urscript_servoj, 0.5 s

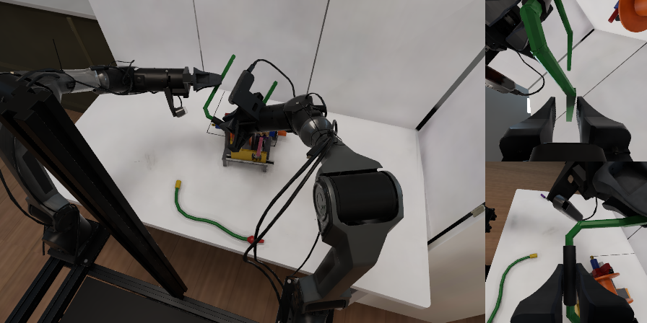R joints 24 93 -64 66 47 -106, 312 -10 248, 17 81 -56, 98 -10 16, 16. L joints -12 102 -65 75 -61 84, 397 37 302, 35 -93 -7, 67 31 -68, 26. Camera -159 -195 799, 55 16 -82, 29 -96 0
servoj([0.4107, 1.6268, -1.1185, 1.1564, 0.8179, -1.8584]) # right
rq_move(215) # right
servoj([-0.2017, 1.7789, -1.1354, 1.3062, -1.0640, 1.4721]) # left
rq_move(190) # left

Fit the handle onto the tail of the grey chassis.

servoj([0.4101, 1.6282, -1.1189, 1.1559, 0.8180, -1.8582]) # right
rq_move(255) # right
servoj([-0.2102, 1.7925, -1.1549, 1.3052, -1.0416, 1.4674]) # left
rq_move(255) # left
